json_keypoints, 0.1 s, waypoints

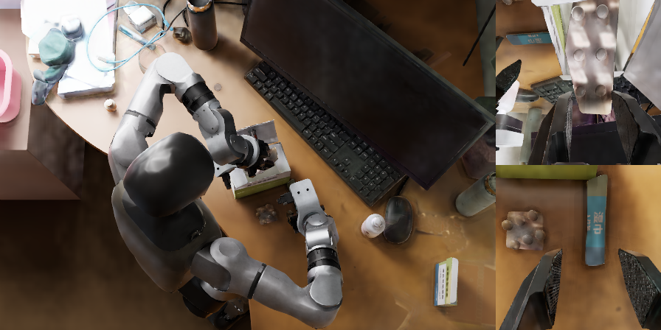R 227 -134 45, 16 45 -88, 92 -38 -2, 44. L 240 -10 130, 46 -23 -85, 45 89 0, 31. Camera -62 -281 1528, 18 20 -96, 74 -67 0
{"right": {"points": [207.9, -187.3, 150.3, 197.7, -121.4, 45.6, 256.7, -145.6, 44.1]}, "left": {"points": [183.7, 18.3, 232.8, 250.9, 12.7, 130.3, 228.1, -32.4, 130.3]}}

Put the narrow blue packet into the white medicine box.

{"right": {"points": [211.2, -179.4, 122.8, 203.6, -115.1, 16.9, 261.8, -140.9, 16.2]}, "left": {"points": [169.5, 23.9, 186.6, 235.3, 14.4, 84.7, 217.1, -21.9, 84.4]}}
